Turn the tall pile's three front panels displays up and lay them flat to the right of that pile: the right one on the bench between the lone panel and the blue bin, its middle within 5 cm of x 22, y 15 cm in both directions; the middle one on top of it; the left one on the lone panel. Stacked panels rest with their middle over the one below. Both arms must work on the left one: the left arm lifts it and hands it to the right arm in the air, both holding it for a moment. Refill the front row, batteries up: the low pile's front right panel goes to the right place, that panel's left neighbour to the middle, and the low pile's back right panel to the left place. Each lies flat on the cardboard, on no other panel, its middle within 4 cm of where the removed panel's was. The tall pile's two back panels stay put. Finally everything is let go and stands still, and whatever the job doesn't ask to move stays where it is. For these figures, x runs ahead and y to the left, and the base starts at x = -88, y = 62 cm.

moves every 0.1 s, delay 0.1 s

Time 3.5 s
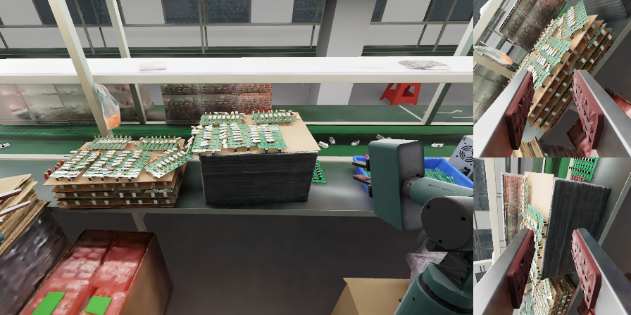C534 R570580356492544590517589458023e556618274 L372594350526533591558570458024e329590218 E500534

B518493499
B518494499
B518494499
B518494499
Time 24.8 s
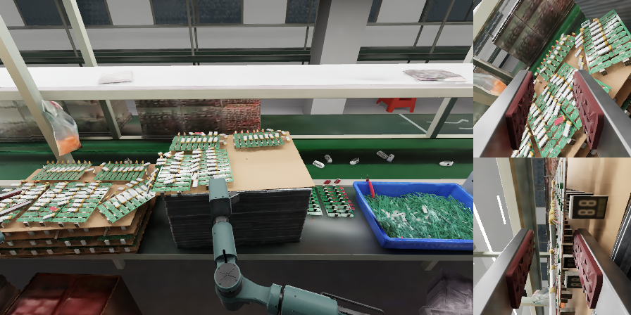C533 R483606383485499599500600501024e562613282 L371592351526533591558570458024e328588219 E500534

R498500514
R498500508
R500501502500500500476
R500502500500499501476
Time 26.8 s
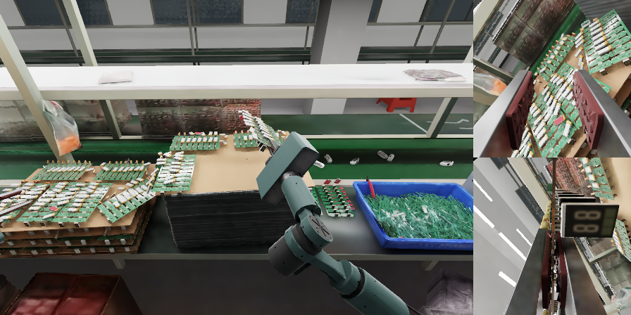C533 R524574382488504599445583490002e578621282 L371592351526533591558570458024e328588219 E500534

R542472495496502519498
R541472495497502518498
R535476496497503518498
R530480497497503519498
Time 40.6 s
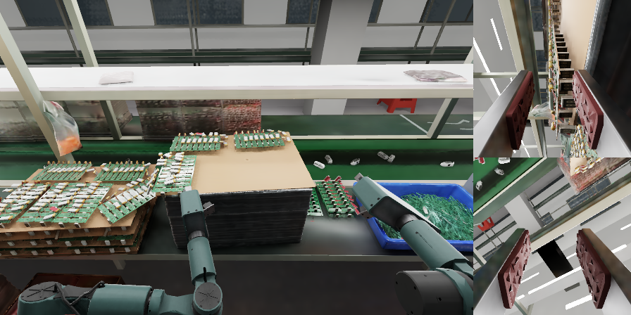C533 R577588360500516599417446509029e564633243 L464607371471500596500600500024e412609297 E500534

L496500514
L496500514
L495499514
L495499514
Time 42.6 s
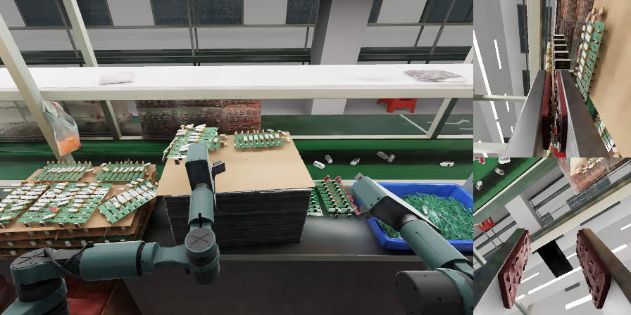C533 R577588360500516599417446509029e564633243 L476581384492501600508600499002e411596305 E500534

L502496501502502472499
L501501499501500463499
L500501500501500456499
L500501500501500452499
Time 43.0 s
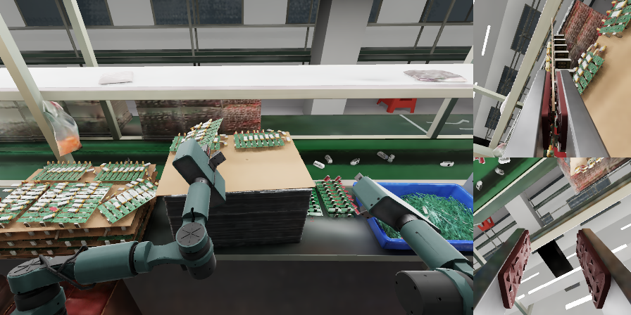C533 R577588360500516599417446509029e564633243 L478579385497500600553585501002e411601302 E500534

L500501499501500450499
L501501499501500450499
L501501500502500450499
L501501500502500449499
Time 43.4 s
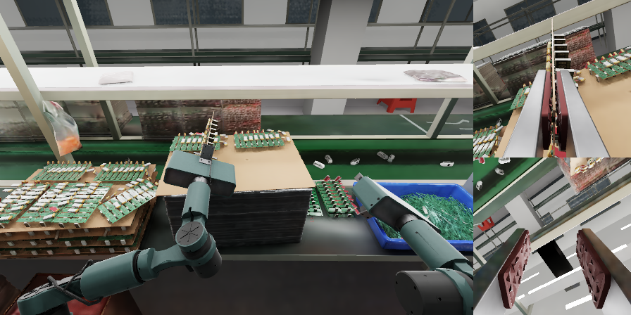C533 R577588360500516599417446509029e564633243 L478579385497500600597524503002e415609296 E500534

L500501499501500449499
L500501499501501449499
L501501500502500449499
L501501500501500449499
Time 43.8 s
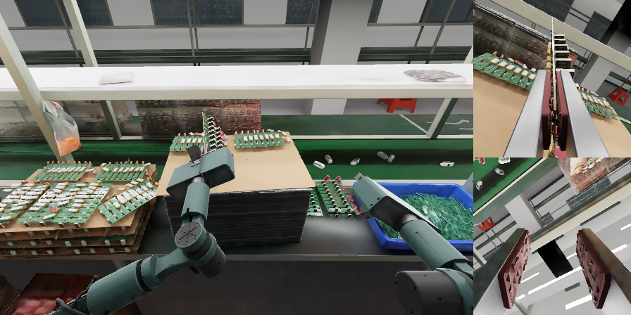C533 R577588360500516599417446509029e564633243 L478579385497500600586448503002e421616288 E500534

L501500499501500449499
L500501500501500454499
L501500499501500458499
L500500499501500467499
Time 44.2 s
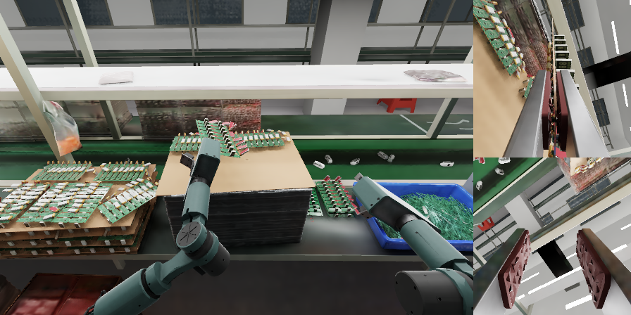C533 R577588360500516599417446509029e564633243 L478579385497501600529404502002e427620282 E500534

L500500500501500476499
L500500500501500488499
hold
hold
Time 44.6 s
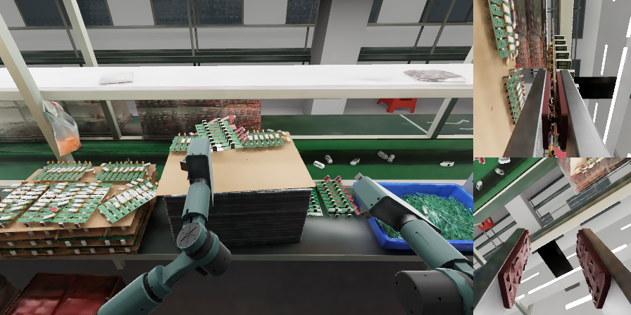C533 R577588360500516599417446509029e564633244 L478579385497501600500400501002e430621279 E500534

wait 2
R497499502500499498500e500500503
R487494506501497492500e501499507
R473487510503494485500e504499513
R459482514505491479500e506499518
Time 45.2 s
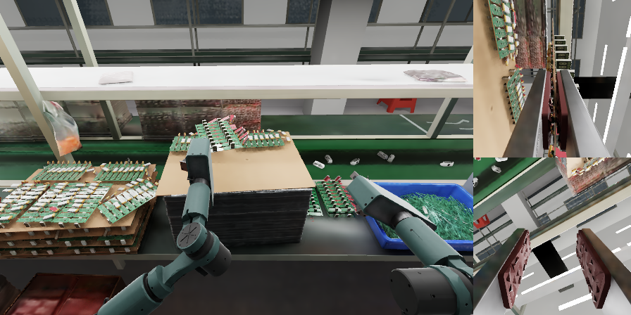C533 R572587361498515599412452506029e565633246 L478579385497501600500400501002e430621279 E500534

R449478516506489472500e508498524
R442477515508488466500e509496528
R437478513510487462500e511495530
R434483512511488459500e511493532
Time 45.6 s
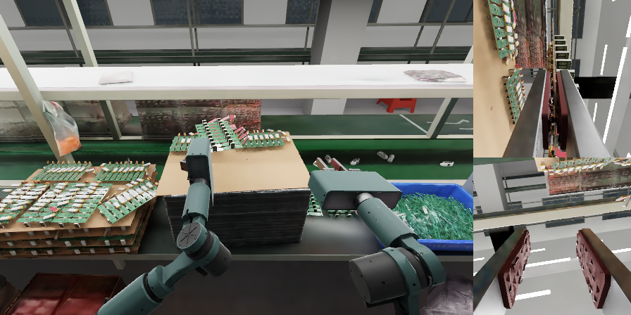C533 R550578368487509599401496487029e568632256 L478579385497501600500400501002e430621279 E500534

R434487511512490456500e511490533
R438492509513491454500e511488533
R444496508514492454500e511487532
R450501508514494456500e511486530
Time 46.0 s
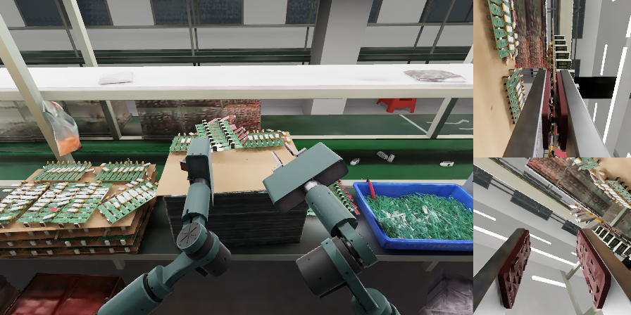C533 R523573372476504597424561479029e573628269 L478579385497501600500400501002e430621279 E500534

R458506509514496458500e510486528
R467508509513497461500e510486524
R475509509511498466500e508487521
R482508509510499473500e506489517
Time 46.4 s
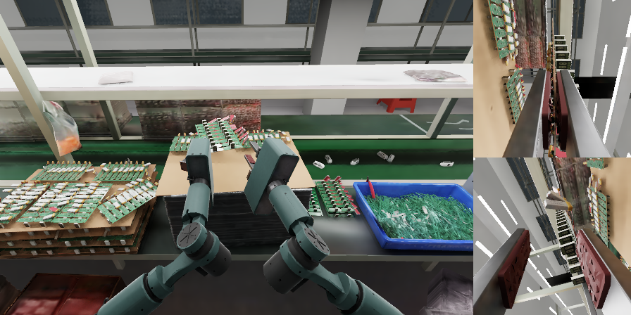C533 R506575375471501596474596491029e577622280 L478579385497501600500400501002e430621279 E500534

R489506508507500480500e505492512
R494504505504501488500e502495507
R498501501502500496500e501498503
hold
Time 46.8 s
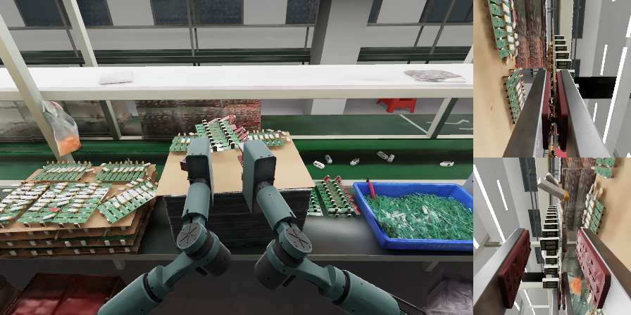C533 R502578378471500596499600500029e578619284 L478579385497501600500400501002e430621279 E500534

hold
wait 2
R499501506
R499502511
R499503511
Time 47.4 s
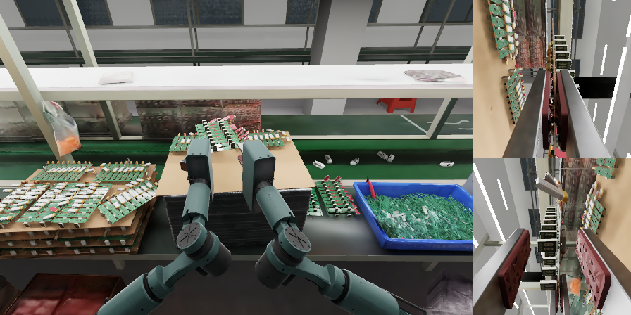C533 R501578379471499596500600501029e579618285 L478579385497501600500400501002e430621279 E500534

R499502510
R499502509
R499502508
R499501506
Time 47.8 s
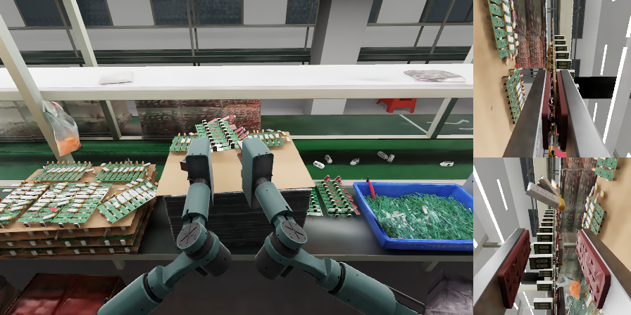C533 R501579384471499596500600501029e579617287 L478579385497501600500400501002e430621279 E500534

R499501506
R498500506
R498500505
R498500505e494500498
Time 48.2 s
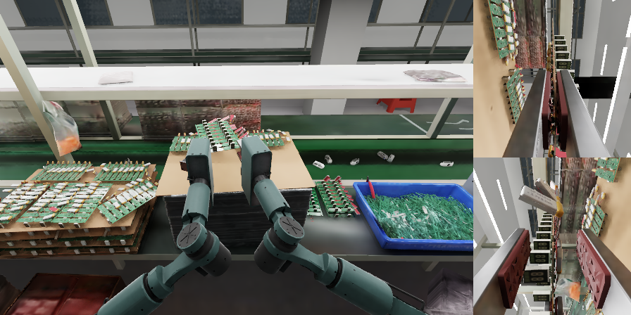C533 R501579386471499596500600501029e578616287 L478579385497501600500400501002e430621279 E500534

R499500505e493500498
R499500504
R499500503
R499500503
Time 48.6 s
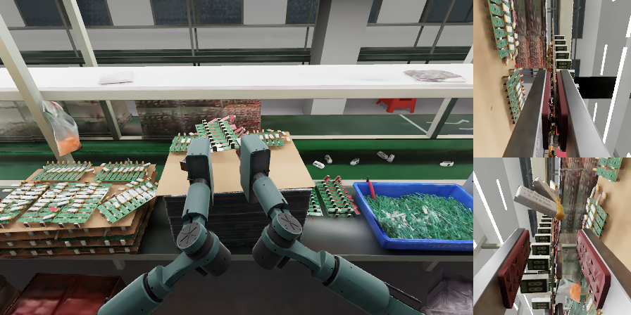C533 R500579388471500596500600500029e577616287 L478579385497501600500400501002e430621279 E500534

R499500503
R499501504
R499500504
R499500503
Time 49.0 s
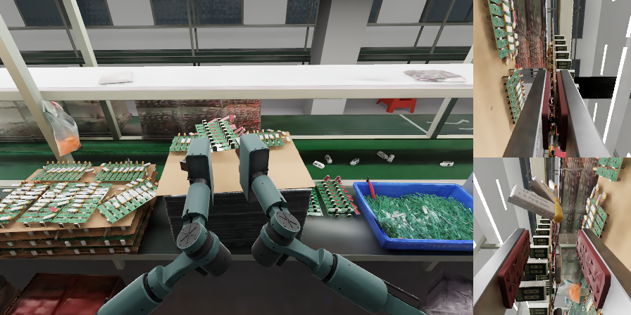C533 R500580389471500596500600500029e576615288 L478579385497501600500400501002e430621279 E500534

R499500503e493500497
R498500504e492500497
R498501504
R499501502
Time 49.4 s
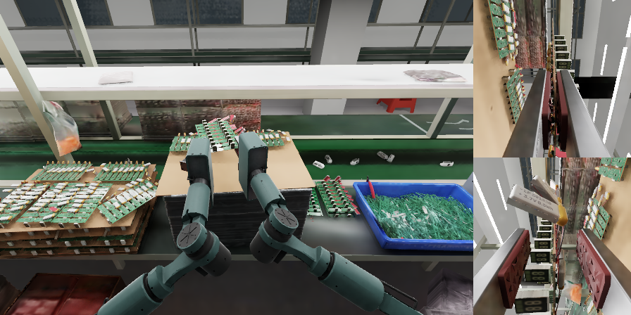C533 R499579391471500596500600500029e575615287 L478579385497501600500400501002e430621279 E500534

R500500501499500500471
R500500500499500500471
R500500500500500500485
hold
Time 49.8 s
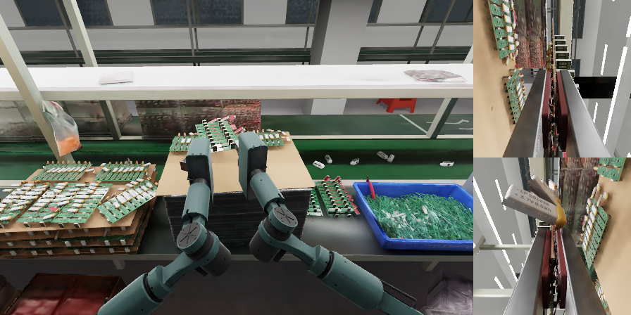C533 R499580391471500596500600500002e574615287 L478579385497501600500400501002e430621279 E500534

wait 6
L500500500500500500527
L500500500500500500527
L500500500500500501516
hold
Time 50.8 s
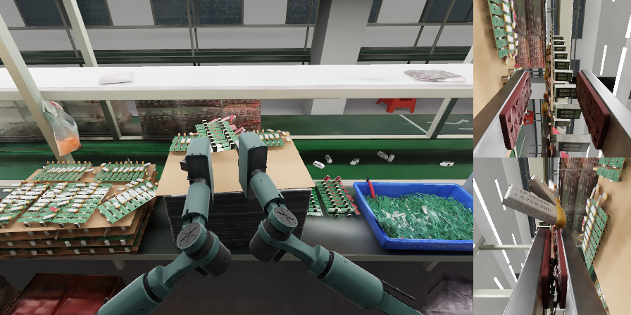C533 R499580392471500596500600500002e574615287 L478579385497501600500400501028e430621279 E500534

hold
hold
L500501494
L500501488
L499501486
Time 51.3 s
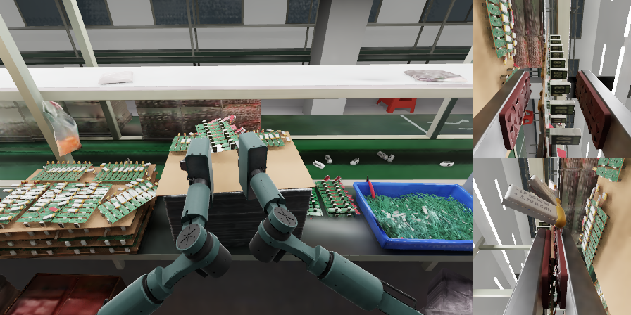C533 R499580392471501596500600499002e574615287 L478578383497500600500400500029e430621278 E500534

L499500486e507507485
L499501486e508507484
L500501486
L500501488
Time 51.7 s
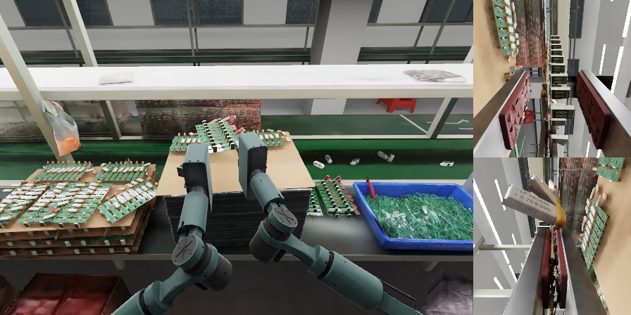C533 R499580392471501596500600499002e574615287 L477578377497500600500400500029e432624273 E500534

L497494492499500500495
L494487495499500500495
L486479496
L478475496
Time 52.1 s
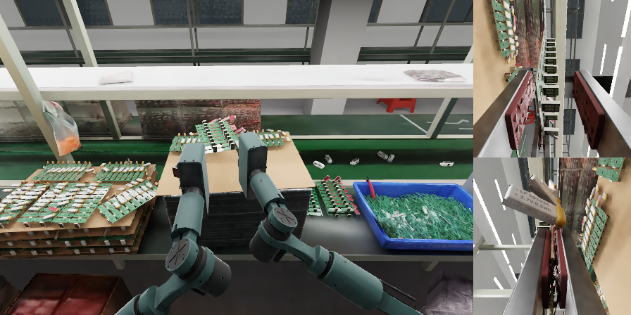C533 R499580392471501596500600499002e574615287 L475575374497501600501400501025e432624272 E500534

L468469497500501508500
L460466498500503516500
L463471499500503517500
L468476500500503517500
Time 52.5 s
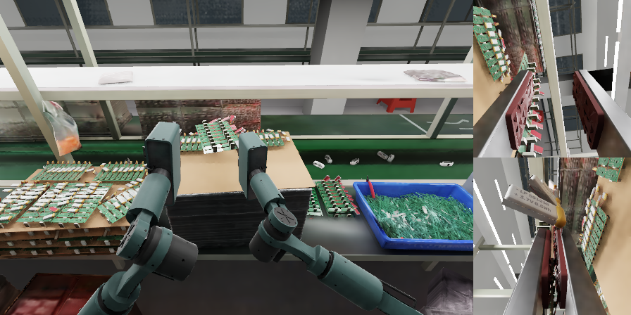C533 R499580392471501596500600499002e574615287 L461562373500501600516401501025e427623277 E500534

L483487500500502510500
L495496500
hold
hold
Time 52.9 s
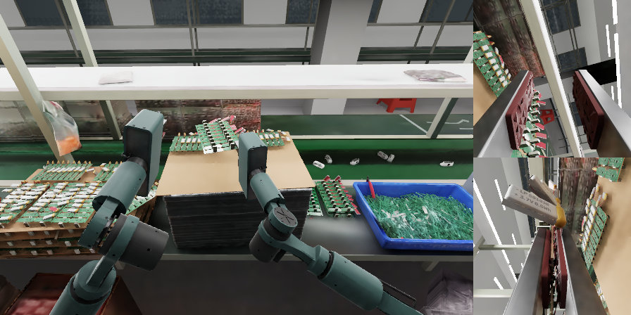C533 R499580392471501596500600499002e576615288 L455557372502500600528404500025e422621282 E500534

hold
R510501505500501500498e506501502
R538505516498504501498e523503505
R573508527497508503498e544504509
R601506532497510504498e562503509
R616500528497511503498e572500506
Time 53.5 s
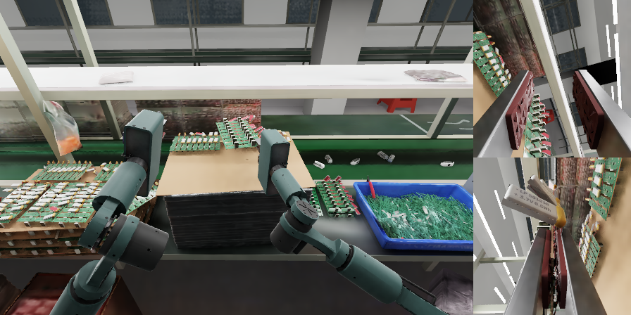C533 R520582399478502598497600497002e587616290 L455557372502500600528404500025e422621282 E500534

R617492520498510503498e573496500
R606487511499509503498e567493496
R584485503500507502498e553492494
R551489500500505501498e533494494
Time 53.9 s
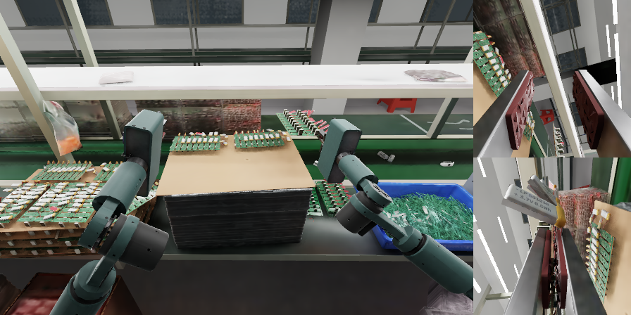C533 R566579406492504600492600495002e614614290 L455557372502500600528404500025e422621282 E500534

R519496499e513497498
R503499500
hold
hold
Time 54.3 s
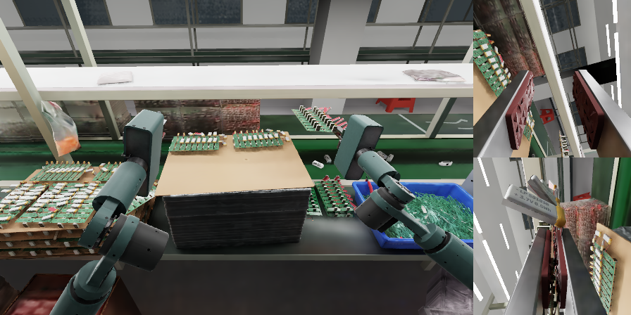C533 R574577406495504600491599495002e621613289 L455557372502500600528404500025e422621282 E500534

hold
R502503502e500502498
R509509509501502501498e497505497
R517519518502505501498e493508495
R521532523502507501498e490510494
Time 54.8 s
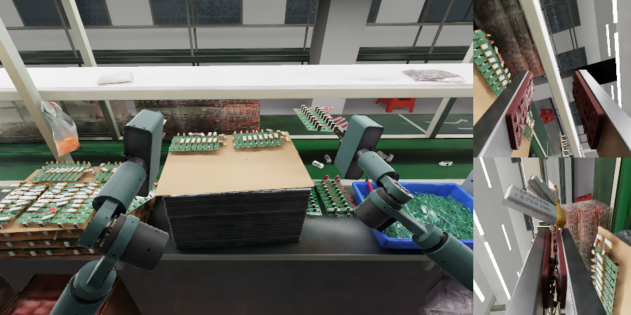C533 R577579409497503600490599497002e620614288 L455557372502500600528404500025e422621282 E500534

R523545524500507499498e487512492
R521558523498505497498e485514490
R517572520496503497498e484515489
R511583514494501496498e484514488
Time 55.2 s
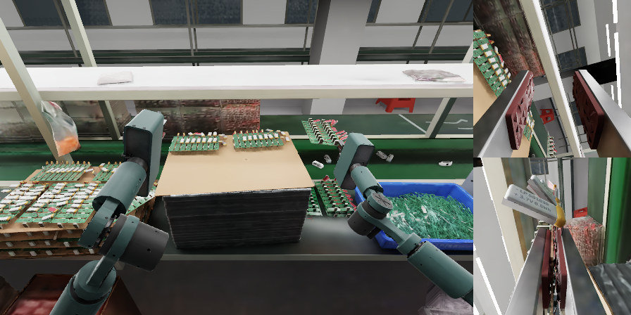C533 R586599419505503600491600497002e615619285 L455557372502500600528404500025e422621282 E500534

R505590506491499495498e485513488
R500590498489497495498e486512488
R497582493489496496498e488510490
R496567491491497497498e491507492
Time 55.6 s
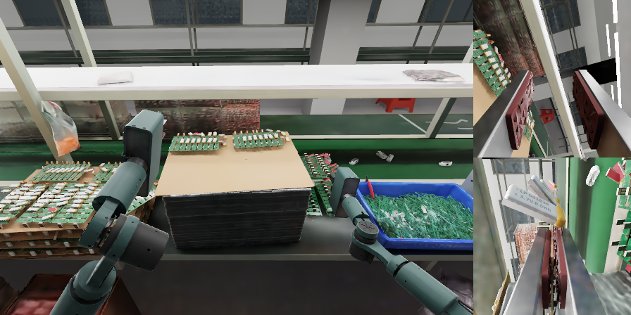C533 R588637420504517599497599483002e609625280 L455557372502500600528404500025e422621282 E500534

R497540493494498499498e494504496
R499515497e498502498
R500503499
hold
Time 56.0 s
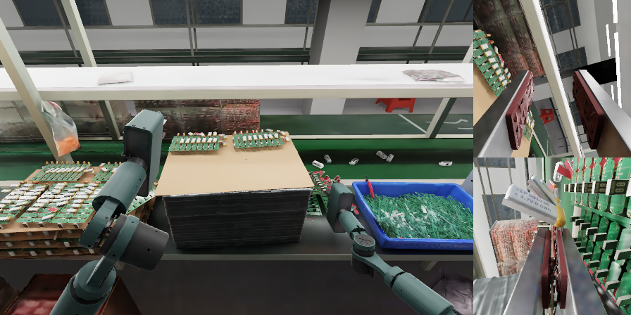C533 R587651418502524597499597476002e607626278 L455557372502500600528404500025e422621282 E500534

hold
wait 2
R496504501
R492508502500501499498
R490511502
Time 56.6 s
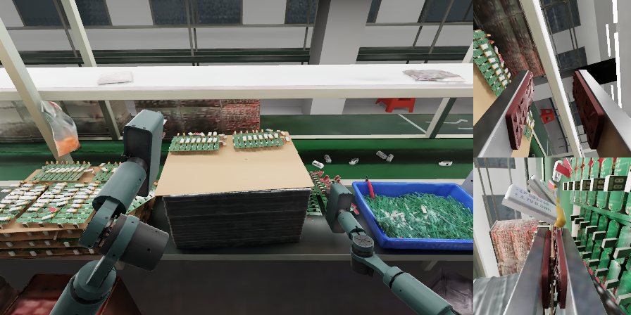C533 R586652418502524597499597476002e606626278 L455557372502500600528404500025e422621282 E500534

R490511502
R491509502
R495507501
R499507501
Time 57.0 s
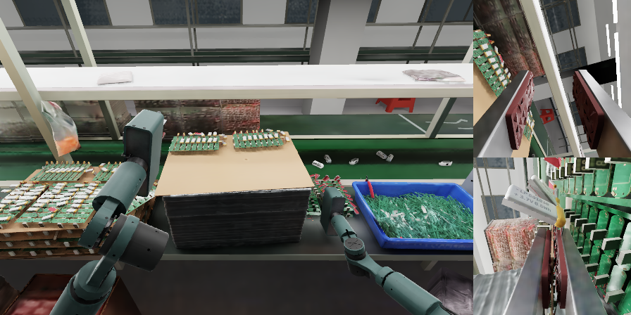C533 R582657419502524597499597476002e603625280 L455557372502500600528404500025e422621282 E500534

R500504501501500500540
R500501500501500500540
R500500500500500499540
R500500500500500499540
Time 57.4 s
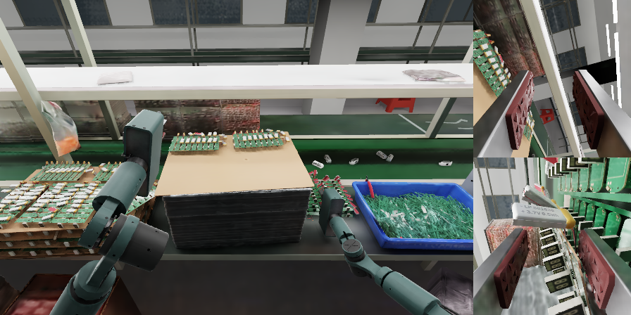C533 R582658419502523597499597477040e602625281 L455557372502500600528404500025e422621282 E500534

R500500500500500500537
R500500500500500500520
R499500500500500500505
R500501500
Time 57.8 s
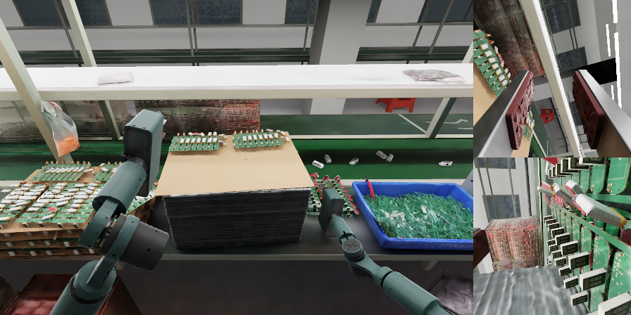C533 R582658419503523597499597477085e602625281 L455557372502500600528404500025e422621282 E500534

hold
hold
R499500494
R499501488
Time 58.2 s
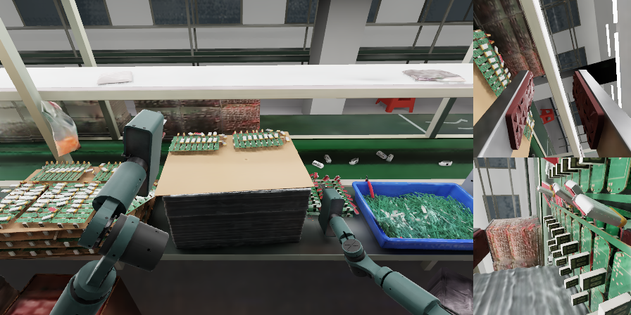C533 R582657419502523597500597477085e603625280 L455557372502500600528404500025e422621282 E500534

R500503485
R501502485
R500502486
R500502486
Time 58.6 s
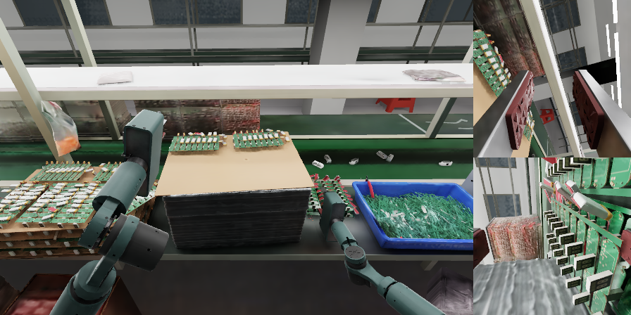C533 R581658413502523597500597477085e604628275 L455557372502500600528404500025e422621282 E500534

R500502487
R500495491
R500487493
R500478491
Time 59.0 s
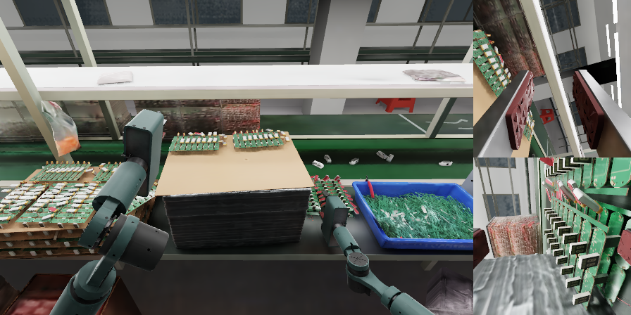C533 R581656409502523597500597477085e605631270 L455557372502500600528404500025e422621282 E500534

R500471488
R500462483
R500456480
R500461482
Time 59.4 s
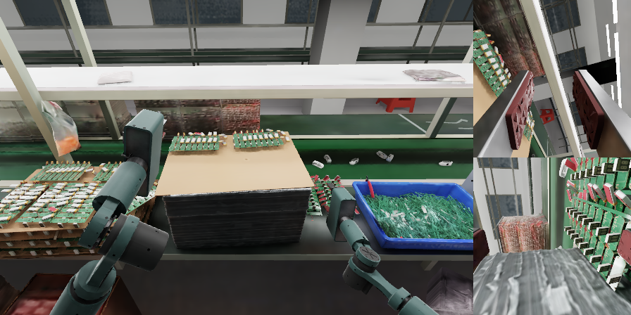C533 R581641403503522597500597478085e608633266 L455557372502500600528404500025e422621282 E500534

R500467485
R500483492
R500496498
hold
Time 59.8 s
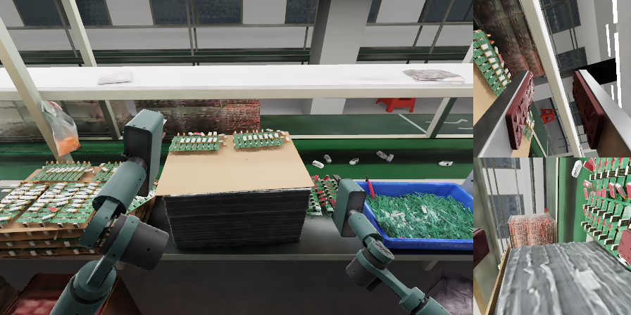C533 R581630398502522598499598478085e612633264 L455557372502500600528404500025e422621282 E500534

hold
L500498500501499501500e498500501
L501493499504499505500e494498504
L502487498507498510500e487497508
L503481496510497515500e481494513
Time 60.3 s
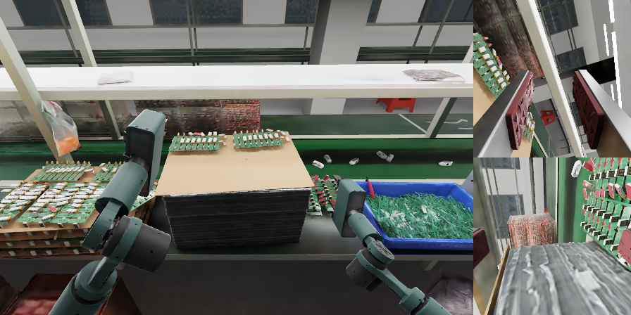C533 R581630398503522597499598478085e612633264 L456555372501497600532405497025e420621284 E500534

L505476494514497520500e474492516
L508475492516496524500e468489517
L511477490518494528500e465485519
L514481489520494531500e460482519
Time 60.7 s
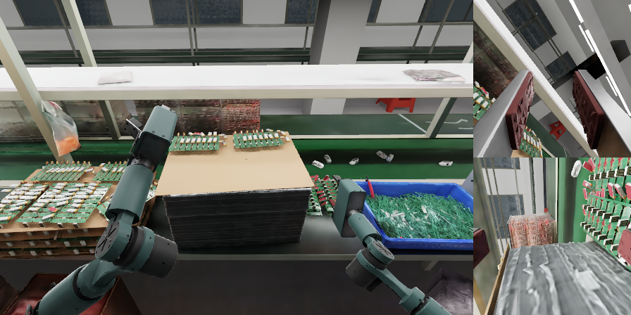C533 R581630398503522597499598478085e612633264 L459546369500476597560423481025e409616290 E500534

L515488488521493534500e456479518
L516498488521493537500e454476515
L515510490521492539500e451473512
L511522494520492540500e450470509
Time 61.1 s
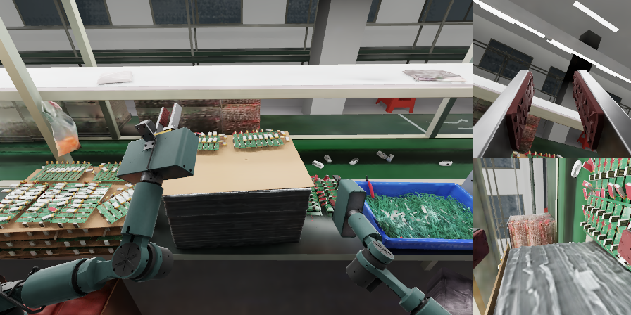C533 R581630398503522597499598478085e612633264 L466543364511450586591471472025e390607297 E500534

L505534498519492541500e450468505
L495546503517491541500e450467500
L484556507515491541500e451468495
L472564510512491540500e452469490
